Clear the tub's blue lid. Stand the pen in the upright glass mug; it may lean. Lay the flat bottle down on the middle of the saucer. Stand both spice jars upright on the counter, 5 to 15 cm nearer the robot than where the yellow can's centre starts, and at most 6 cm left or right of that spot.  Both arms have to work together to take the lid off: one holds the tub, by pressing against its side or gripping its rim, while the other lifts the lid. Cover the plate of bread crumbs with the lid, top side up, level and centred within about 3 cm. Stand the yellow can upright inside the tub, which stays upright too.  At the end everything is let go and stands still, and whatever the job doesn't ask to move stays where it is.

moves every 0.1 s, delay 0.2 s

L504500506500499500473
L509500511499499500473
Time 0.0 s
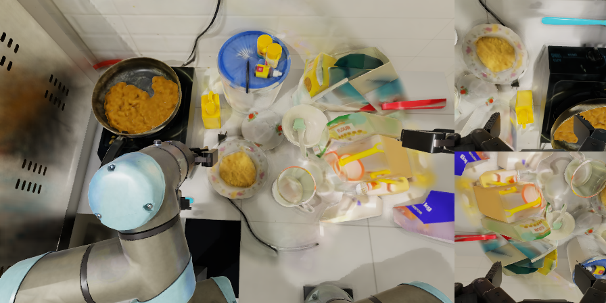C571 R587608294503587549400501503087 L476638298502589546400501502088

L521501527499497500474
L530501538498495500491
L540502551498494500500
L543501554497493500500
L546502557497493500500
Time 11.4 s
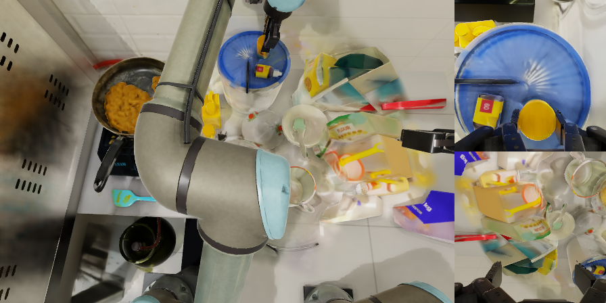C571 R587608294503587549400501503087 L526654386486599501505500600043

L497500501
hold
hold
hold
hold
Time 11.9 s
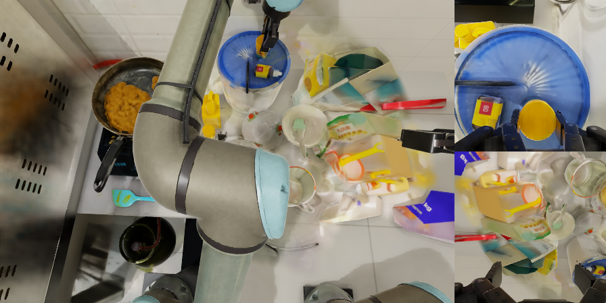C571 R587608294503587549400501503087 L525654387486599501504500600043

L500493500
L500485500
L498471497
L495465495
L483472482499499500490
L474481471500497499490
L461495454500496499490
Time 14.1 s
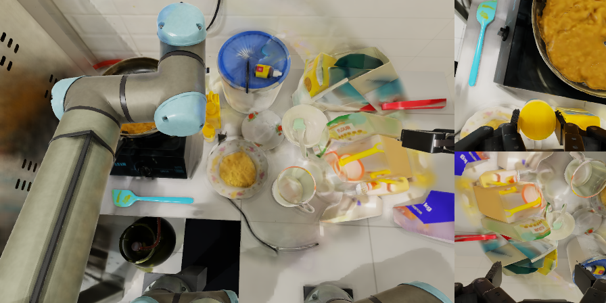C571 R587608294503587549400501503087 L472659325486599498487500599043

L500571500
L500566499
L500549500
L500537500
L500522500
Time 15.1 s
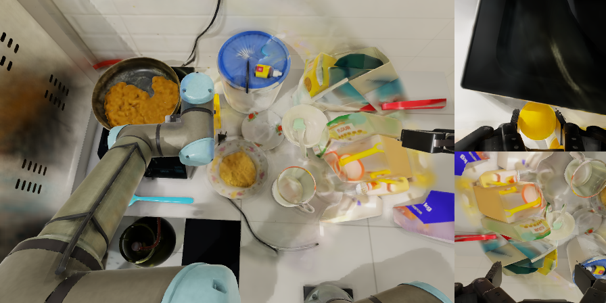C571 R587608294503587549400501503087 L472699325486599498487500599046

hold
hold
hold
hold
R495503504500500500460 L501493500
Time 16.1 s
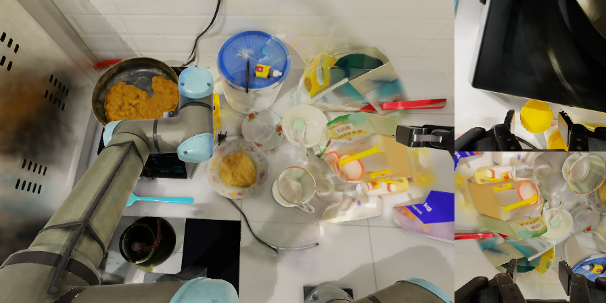C571 R582611298503587550400501503050 L472691325486599497487501599056

R449530543504501500489 L499421506501498498500
R449530543503501500500 L498422510502497496500
R449530542504501500500 L492432529504492488500
R449530542503501500500 L487442544506489482500
R449530542504501500500 L482454560507485475500
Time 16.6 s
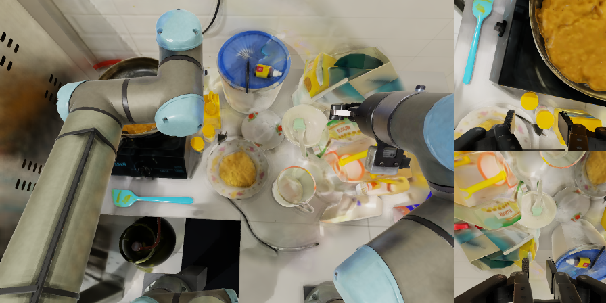C571 R560623317503584554400501505023 L472657328490599499485500599056

R450530543503501500500 L482461563508484473500
R449529543504501500500 L482467563508484474500
R449530543504501500500 L482469559507485476500
R449529542504501500500 L487477543505489482500
R449528543504500500500 L491484529504493487500
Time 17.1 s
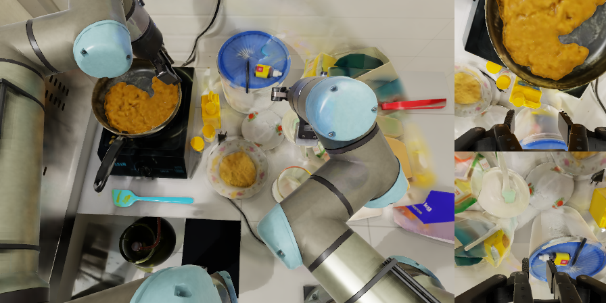C571 R537637336504581559400500507023 L464637354526596512462498592056

R452526540503500500500 L497494512502497495500
R456525537503501500500 L499497506
R469518526
R478512517
R491505507
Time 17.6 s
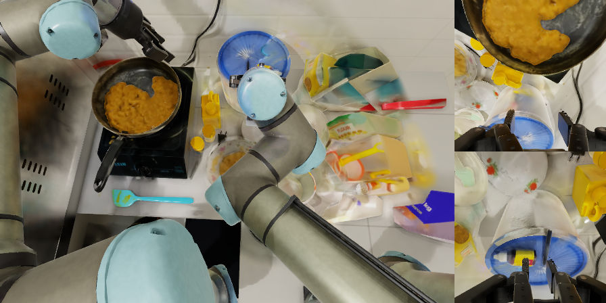C571 R516649353505578563400500508023 L460632364537591519454500589056

R495502503
hold
hold
hold
hold
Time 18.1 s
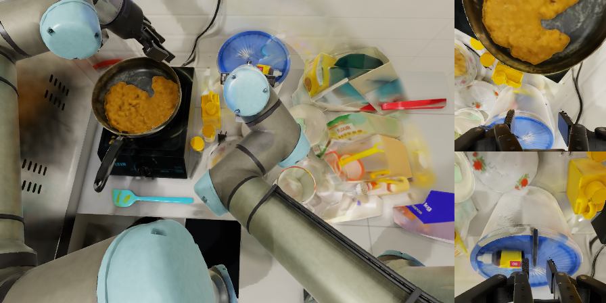C571 R512651356505577563400500508023 L461632364537591519454500589056

hold
R500504496501501497500
R500507492501503495500
R500518490500504492500
R500524491499505492500
R501524495499503495500
R501518499
R501513502
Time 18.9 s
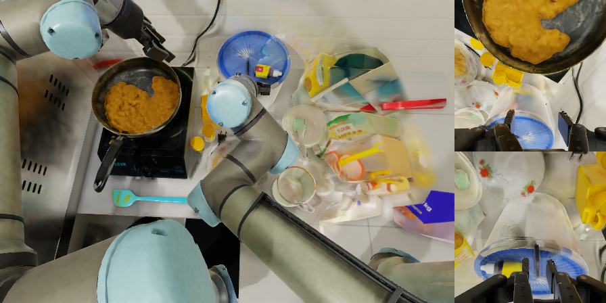C571 R512657353515576563401508513023 L461632364537591519454500589056

R501512502
R502507501500500499476
R502503500500500499476
R501501500500500500477
R500501499499500500493
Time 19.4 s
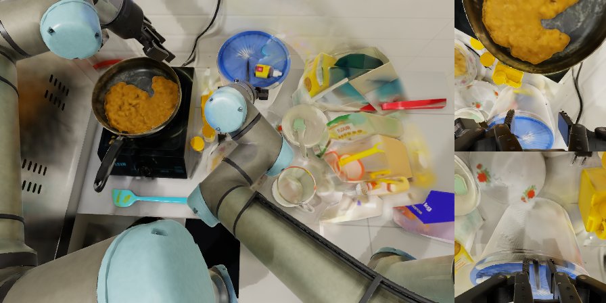C571 R512662354516576563401509514015 L461632364537591519454500589056

R500501499499500500493
R501501499499500500493
hold
hold
R501493500
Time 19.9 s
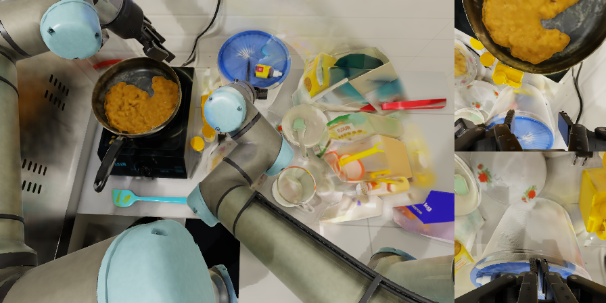C571 R512662354516576563401509514007 L461632364537591519454500589056

R501485500
R502468496499499499493
R503457492498498499493
R510461476491494498493
R515473464485490498493
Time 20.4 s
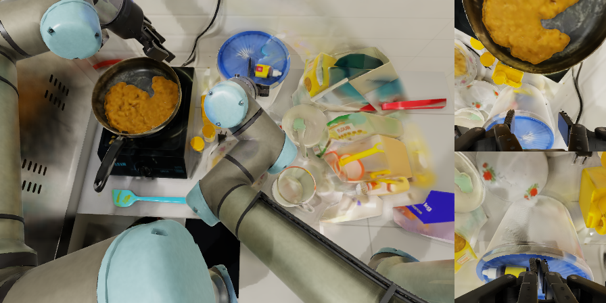C571 R513656353516577562401510513007 L461632364537591519454500589056

R525484446475484495493
R528485438470481494493
R530489433464477492493
R529492436462476492493
R527496441460475492493
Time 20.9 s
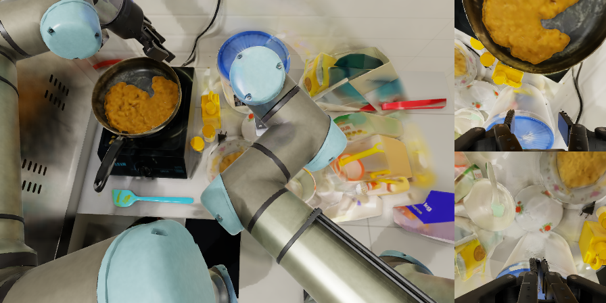C571 R522646332513592536403518487006 L461632364537591519454500589056

R525498444460476492493
R522502450463477492493
R520502456466479492493
R514502470476484495493
R509501481483490497493
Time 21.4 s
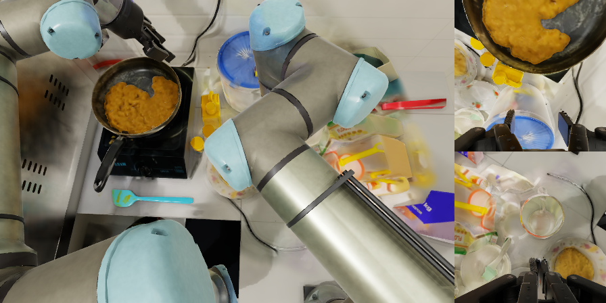C571 R535645306523596483418509443006 L461632364537591519454500589056

R504501492493496499493
R501500497497498499493
hold
hold
hold
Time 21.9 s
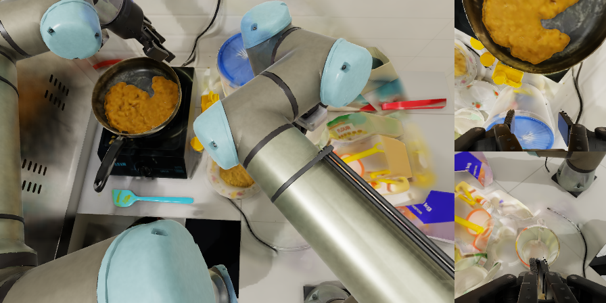C571 R538645299530590467426500433006 L461632364537591519454500589056

hold
R505500495
R510501489
R522504475
R531507465
R531521464
R525532472
R513548485
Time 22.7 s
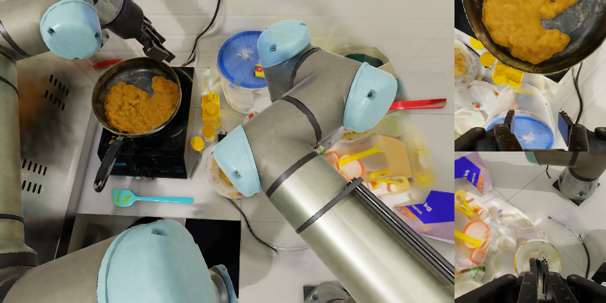C571 R546647290530590468426500432006 L461632364537591519454500589056

R507553493
R501558499
R501557500
R500547500
R500537500
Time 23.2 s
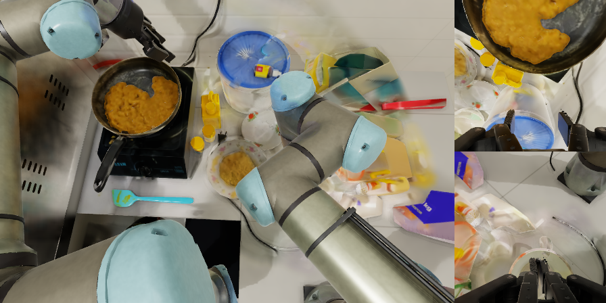C571 R551669284530590468426500432006 L461632364537591519454500589056

R500525500
R500520500
R500511500500501500515
R500505500500501500515
R500501500500500500515
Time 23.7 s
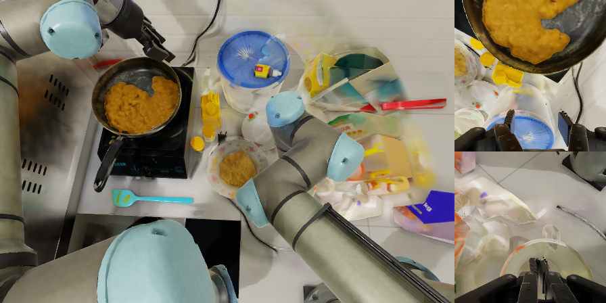C571 R551683284530590468426500432006 L461632364537591519454500589056

R500500500500500500505
hold
hold
hold
hold
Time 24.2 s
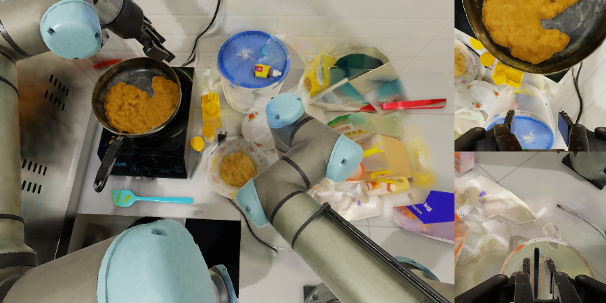C571 R551684284530590468426500433021 L461632364537591519454500589056

R500493500
R500486500
R500466501
R500452502
R496443514502497503532
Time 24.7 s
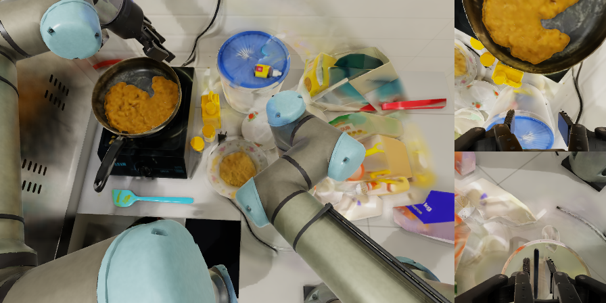C571 R551680284530590468426500433021 L461632364537591519454500589056

R494445524503495505532
R489455545506491510531
R486464556507489512518
R483476567508486514505
R482479568508486513500
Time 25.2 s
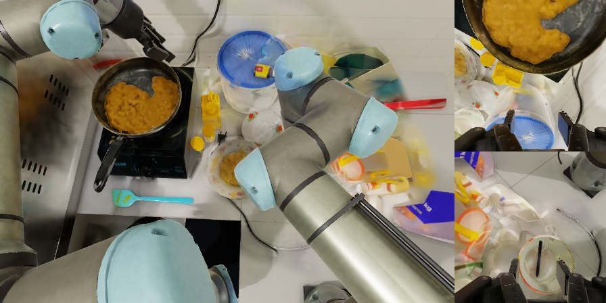C571 R548658295525593474431498427051 L461632364537591519454500589056

R482484570508486514500
R482486570509486514500
R482492570509486514500
R481494570509486514500
R481499571508486514500
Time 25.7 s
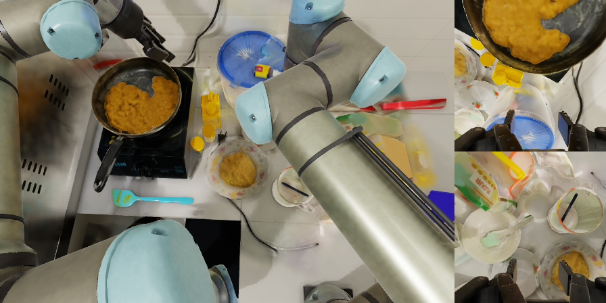C571 R540650326507599490450495414053 L461632364537591519454500589056

R481501571508486514500
R483504566507488512500
R484504560507489511500
R488504543505492508500
R492503529504494506500
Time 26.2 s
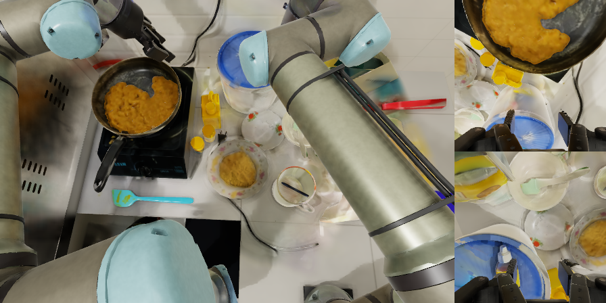C571 R531649357487599502470498405053 L461632364537591519454500589056

R497501512501498503500
R499500506
hold
hold
hold
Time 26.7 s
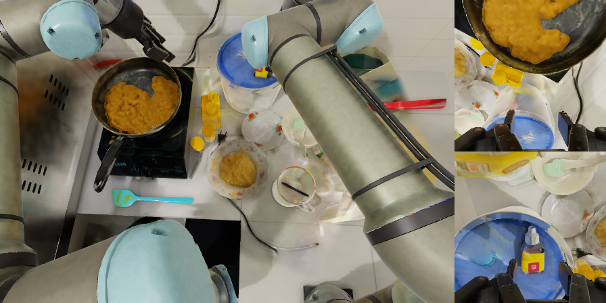C571 R528650367480598505476500403053 L461632364537591519454500589056

hold
R499509501500499500500
R497518502
R495529503500498500500
R493534502
R493530501
R495522501
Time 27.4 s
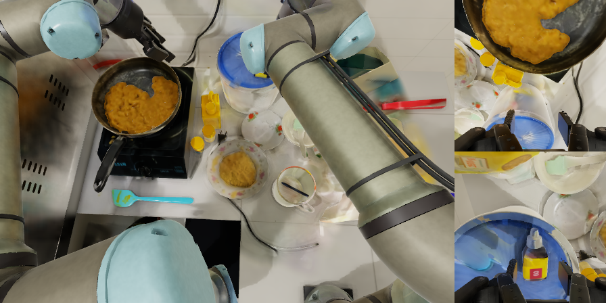C571 R527657368479598505477500403053 L461632364537591519454500589056

R497510500500499499460
R498505500500499499460
R499501499500499500460
R500500500500500500464
R500500500500500500472
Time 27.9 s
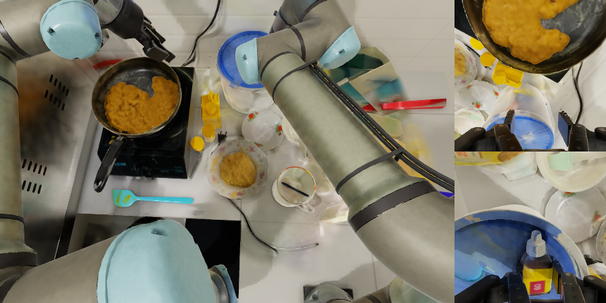C571 R525664368480598504478500402032 L461632364537591519454500589056

R500501500500500500472
R500500500500500500472
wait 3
R500492500
R500484500
R500473493501503500490
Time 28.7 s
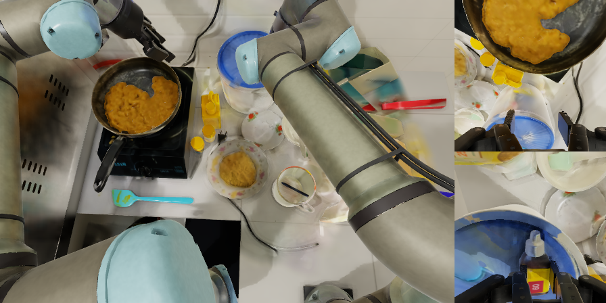C571 R525664368480598504478500402027 L461632364537591519454500589056

R500467485501506500490
R501476463501514500490
R503488446500520500490
R504501433500525500490
R503503433500525500490
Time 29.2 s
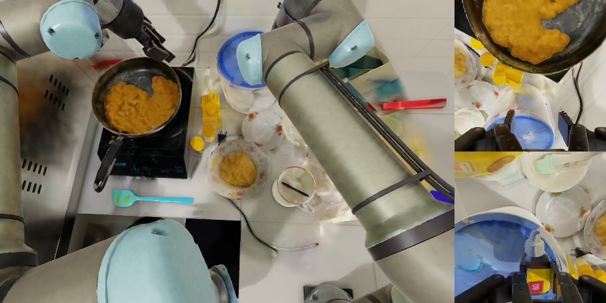C571 R526654360481598507467500405027 L461632364537591519454500589056

R502519449500520500490
R501532466501514501490
R499550489501507501490
R498557499
R498547506
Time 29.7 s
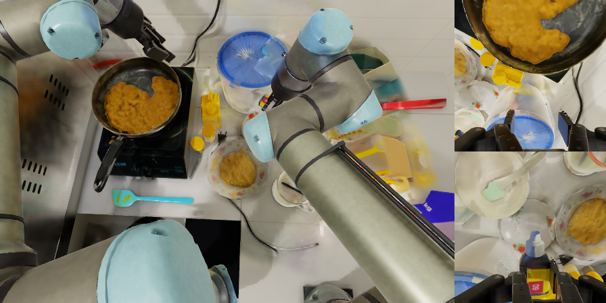C571 R527662337484598512440500420027 L461632364537591519454500589056

R499534504
R500513502
R501506500
hold
hold
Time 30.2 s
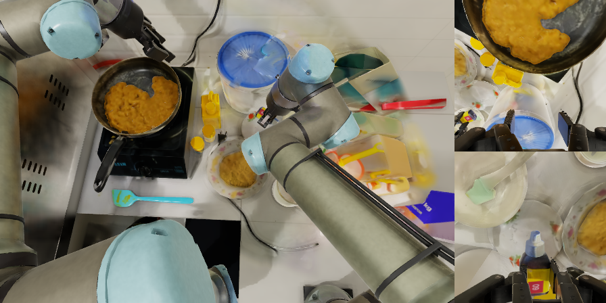C571 R527679338483598513439500421027 L461632364537591519454500589056

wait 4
R499507502
R499513504
R498531509
R497544511
R498556508
R499556503
R500546500
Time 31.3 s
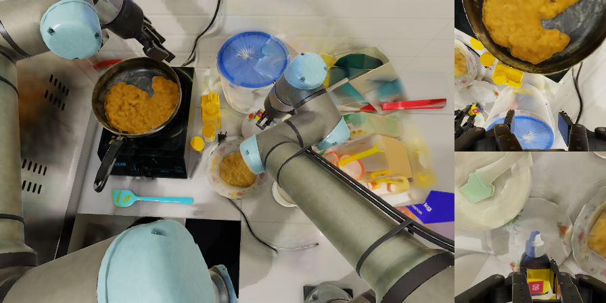C571 R526690341483598513439500421027 L461632364537591519454500589056

R499535500
R499522500
R500518500
R499509500499500500518
R499505500499500499518
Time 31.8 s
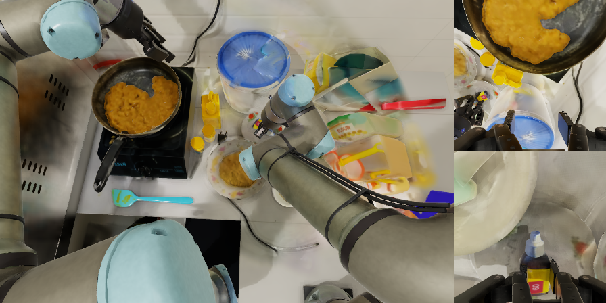C571 R526707341483598513439500421027 L461632364537591519454500589056

R499501500500500500518
R500501501500500500512
hold
hold
hold
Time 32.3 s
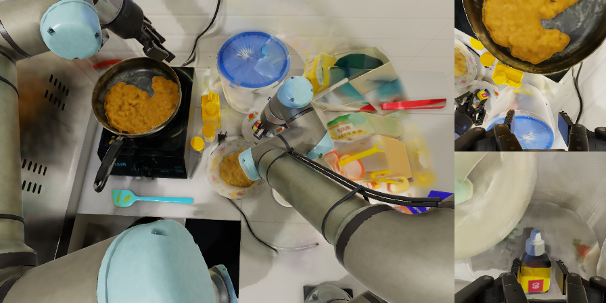C571 R526708341484598512439500421045 L461632364537591519454500589056

hold
R500492499 L504506503500502498460
R500484499 L508512506500505497460
R500462498 L520529515501512494460
R500446497 L529542520503517492463
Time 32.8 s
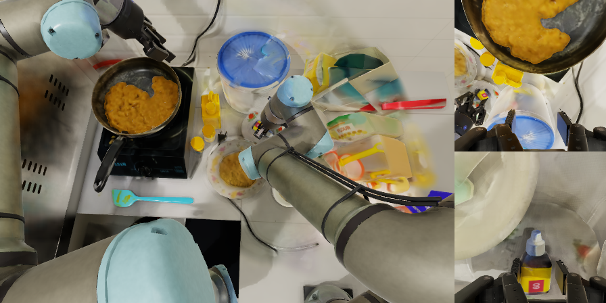C571 R526707341484598512439500421045 L461633364539590519455500589046

R500430496501500500486 L537554525504520490479
R500426496501500500486 L539558525503519490488
R500422496501500500487 L539563521502515493500
R500422496 L538563517502511495500
R502430502500501500500 L532552509501506498500
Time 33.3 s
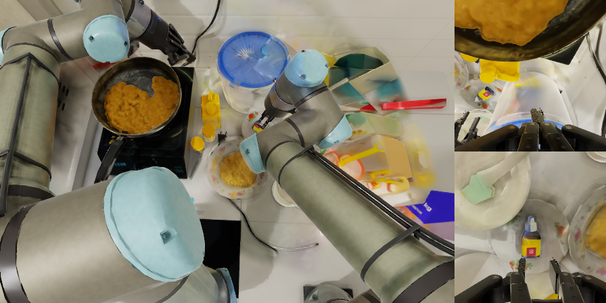C571 R526682339484598512439500421031 L475654374554584510480501598000

R504438508499503499500 L528541505500503499500
R510459528497508498500 L521524502
R515474544496511497500 L517516501
R520492563495515496500 L512506502
R522498568494517495500 L510503501
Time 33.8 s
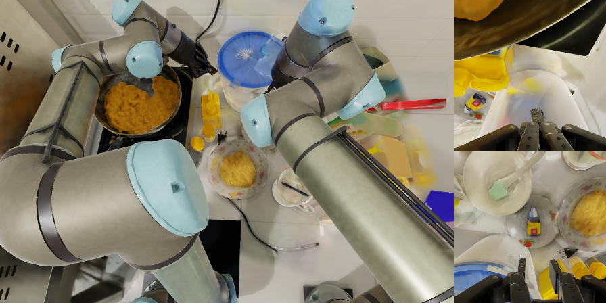C571 R528655344486598511434499425031 L488673378557582507487500599000

R523502573494519494500 L505500501
R523502572493518495500 L502499501
R521502568494517495500
R520502564494516496500
R515502546496512496500
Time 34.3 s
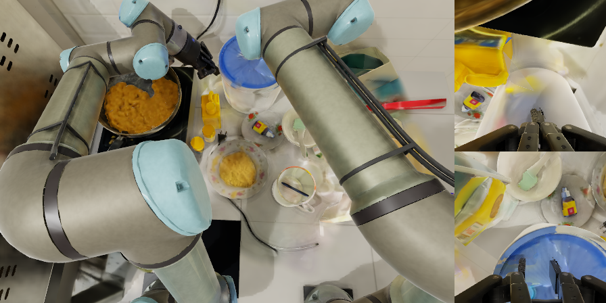C571 R537654376496600505417499444031 L491675378557582507487501599000

R511501531497508498500
R505501512499503499500
R503501505
R501501500
R500498500
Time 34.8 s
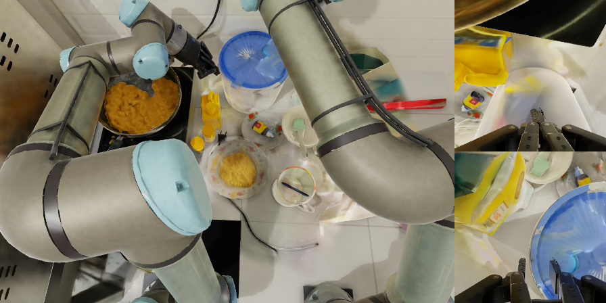C571 R542654392500600500410500457031 L491674378557582507487500599000

R500498500
hold
hold
R502508499
R503517499
R504523499
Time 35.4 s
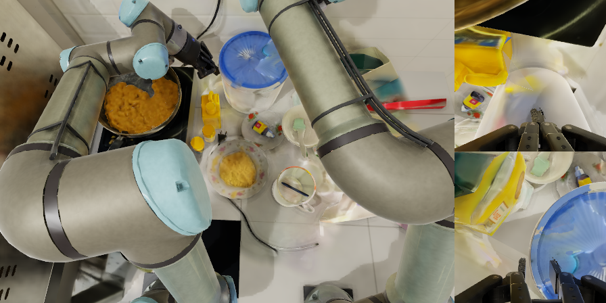C571 R542655392500600500410500457031 L491674378557582507487500599000

R504522499
R502517499
R501513500
R500506501500500500468
R500504501500500500468
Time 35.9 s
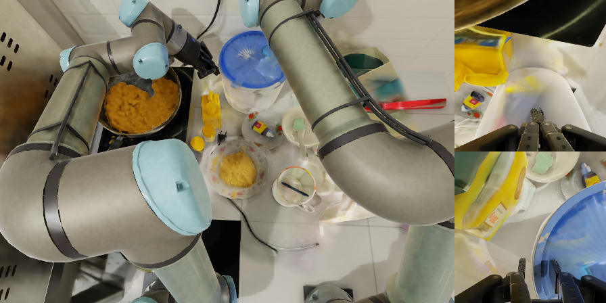C571 R543663392500600500410500457031 L491674378557582507487500599000

R500502500500500500469
R500501500500500500485
R500501500500500500490
R500501500500500500490
R500501500500500500490
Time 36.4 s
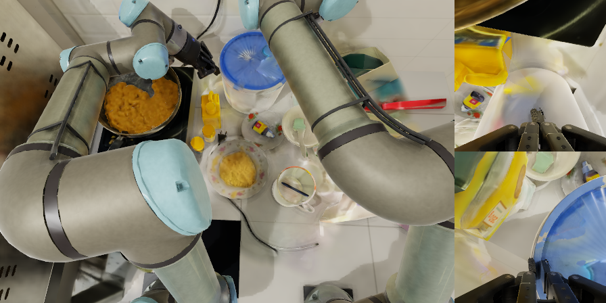C571 R543664392500600500410500457009 L491674378557582507487500599000

hold
hold
R500498500 L501500500
R500495500
R500491500
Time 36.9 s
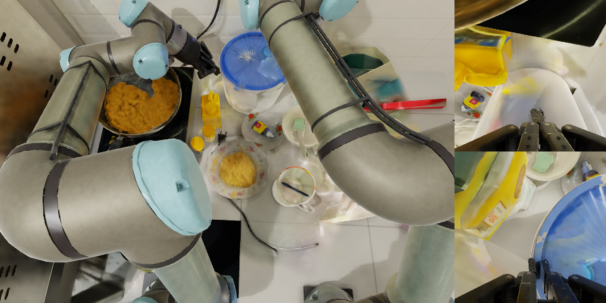C571 R543664392500600500410500457009 L491674378557582507487500599000

R500488500 L502500500
R500486501 L502500500
R500485501 L503500500
R499477498 L502501500
R499471495 L502501500
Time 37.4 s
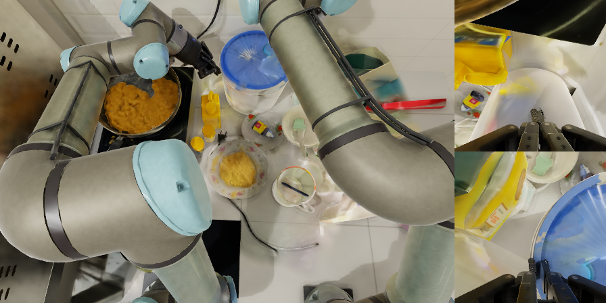C571 R543661392500600500410500457009 L491674378557582507487500599000

R496473480 L502500500
R492482466 L502500500
R488494444
R486499435
R486503431
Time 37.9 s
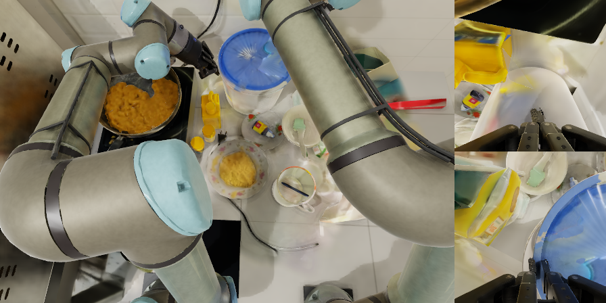C571 R542652383500600500410500457009 L492675378557582507487500599000

R487502436
R490501454
R493500469
R497499488
R498498495
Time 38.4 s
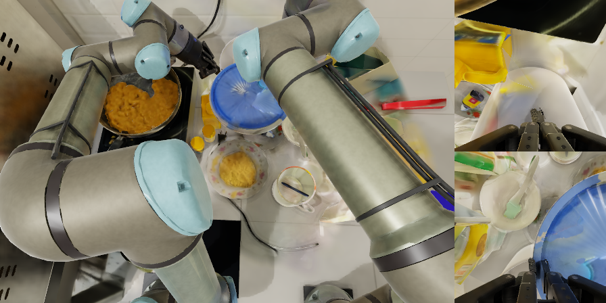C571 R537654356500600500410500457009 L492675378557582507487500599000

R499498501
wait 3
R498502493 L495496499
R496505486 L489492498
R491515465 L484488494497492501540
R487521451501500499491 L481485491495484503540
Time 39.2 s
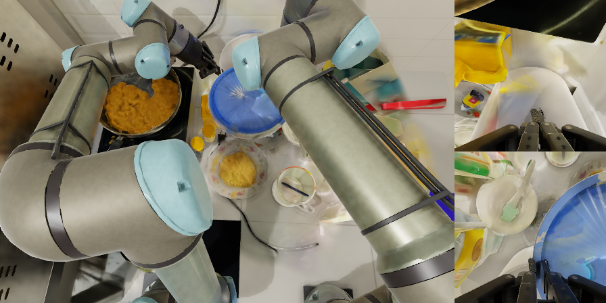C571 R536654353500600500410500457009 L492674378557582507487501599000

R484528436 L486487483490471507539
R483530434 L490490478488463510526
R486540443 L494492474485456512513
R488546455500500499491 L496492473484454512500
R494554475 L496492473484453512500
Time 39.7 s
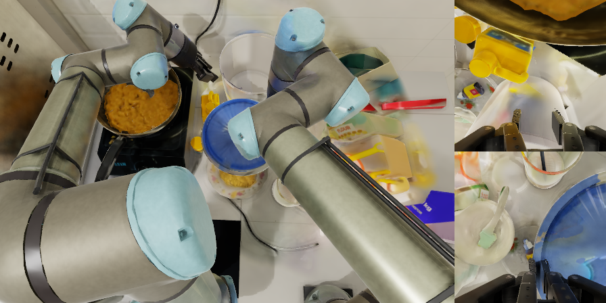C571 R531665329501600501410501457009 L486669372545588515452510587041

R497555486 L496493472484453512500
R500552497 L496492471484453512500
R500547498 L496492470484453511500
R500536499 L497492473485456511500
R500529499 L497493476487460510500
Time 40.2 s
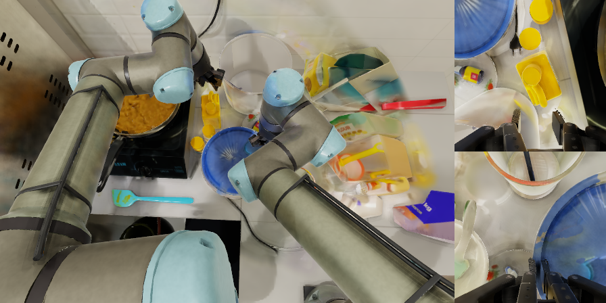C571 R528688320502600501410502457009 L485667359516598513405512528041

R500520499 L498494483490472507500
R500517499 L498497488493481505500
R500510499500500500521 L499499495497492502500
R500505500500500500521 L499500498499497501500
R500501500500500500521
